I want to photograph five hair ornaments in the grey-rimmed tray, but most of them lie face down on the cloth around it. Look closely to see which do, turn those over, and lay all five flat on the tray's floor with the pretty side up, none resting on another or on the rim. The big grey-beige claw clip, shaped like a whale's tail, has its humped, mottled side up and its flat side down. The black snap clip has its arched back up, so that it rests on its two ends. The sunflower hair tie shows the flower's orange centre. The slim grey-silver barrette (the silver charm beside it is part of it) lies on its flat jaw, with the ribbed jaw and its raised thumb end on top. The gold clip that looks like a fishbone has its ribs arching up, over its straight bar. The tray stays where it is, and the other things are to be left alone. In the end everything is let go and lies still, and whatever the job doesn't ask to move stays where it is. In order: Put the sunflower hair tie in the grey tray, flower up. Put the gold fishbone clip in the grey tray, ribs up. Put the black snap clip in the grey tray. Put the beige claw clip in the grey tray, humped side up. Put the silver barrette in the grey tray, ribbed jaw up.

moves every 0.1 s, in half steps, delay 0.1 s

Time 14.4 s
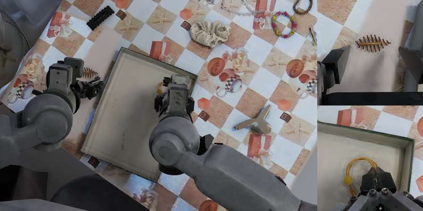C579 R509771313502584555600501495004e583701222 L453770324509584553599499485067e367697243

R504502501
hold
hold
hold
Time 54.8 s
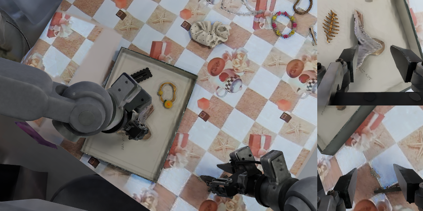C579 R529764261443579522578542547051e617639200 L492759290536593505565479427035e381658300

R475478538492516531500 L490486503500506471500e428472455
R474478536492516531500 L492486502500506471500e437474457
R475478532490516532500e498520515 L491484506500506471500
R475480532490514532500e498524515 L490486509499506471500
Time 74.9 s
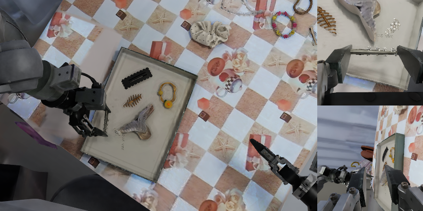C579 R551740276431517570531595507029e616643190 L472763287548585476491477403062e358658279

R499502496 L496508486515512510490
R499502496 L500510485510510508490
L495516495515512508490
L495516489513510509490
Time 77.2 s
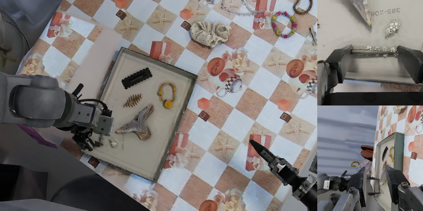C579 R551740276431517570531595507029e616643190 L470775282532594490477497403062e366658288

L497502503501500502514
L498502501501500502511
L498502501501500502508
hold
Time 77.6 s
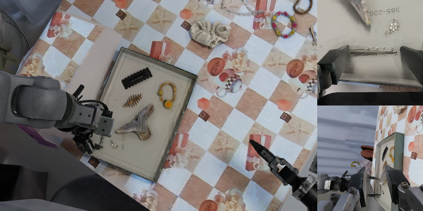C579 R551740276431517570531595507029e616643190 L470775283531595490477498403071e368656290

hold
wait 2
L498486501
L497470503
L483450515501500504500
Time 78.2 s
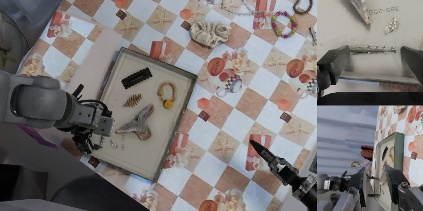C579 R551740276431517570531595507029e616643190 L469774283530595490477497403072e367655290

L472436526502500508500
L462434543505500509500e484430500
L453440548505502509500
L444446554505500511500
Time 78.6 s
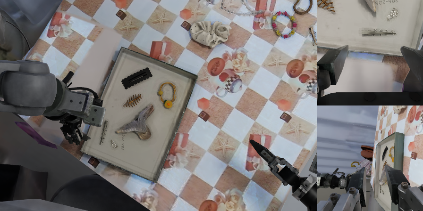C579 R551740276431517570531595507029e616643190 L462762288524597491477497403072e364645289

L446448554504500514500e496420499
L446446554504500514500e498422499
L445446556506500513500
L458460542505500509500
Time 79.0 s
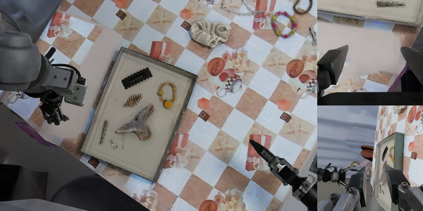C579 R551740276431517570531595507029e616643190 L449751300514599493477496403072e362629288

L471472533504500507500
L485488514e507472504
L496496507e507484504
hold
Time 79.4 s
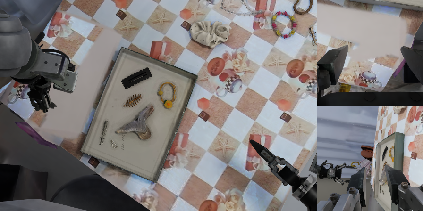C579 R551740276431517570531595507029e616643190 L446747304511599495477497403072e362623287

hold
hold
hold
hold
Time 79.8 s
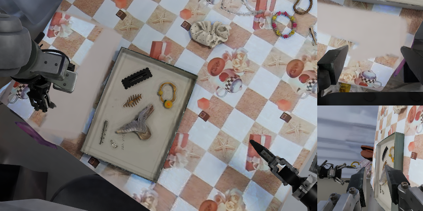C579 R551740276431517570531595507029e616643190 L446747304511599495477497403072e362623288

hold
hold
hold
hold
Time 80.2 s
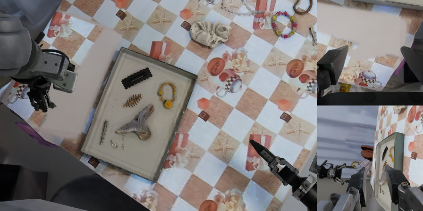C579 R551740276431517570531595507029e616643190 L446747304511599495477497403072e362623288

hold
hold
hold
hold
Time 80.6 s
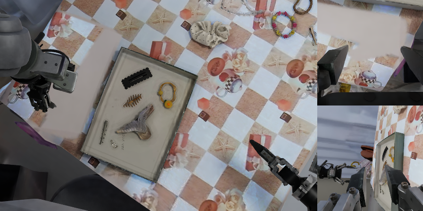C579 R551740276431517570531595507029e616643190 L446747304511599495477497403072e362623288

done
